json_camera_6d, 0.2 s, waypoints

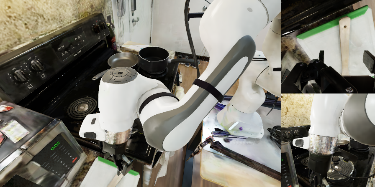R -94 242 463, -16 82 55, 72 48 -50, 69. Camera 608, 0 -71 -70
{"arm": {"position": [-0.094, 0.242, 0.463], "rotation": [0.672, -0.321, 0.667, 0.723, 0.477, -0.500], "gripper": 0.069}}

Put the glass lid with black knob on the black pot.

{"arm": {"position": [-0.074, 0.150, 0.470], "rotation": [0.829, -0.312, 0.463, 0.551, 0.597, -0.584], "gripper": 0.088}}
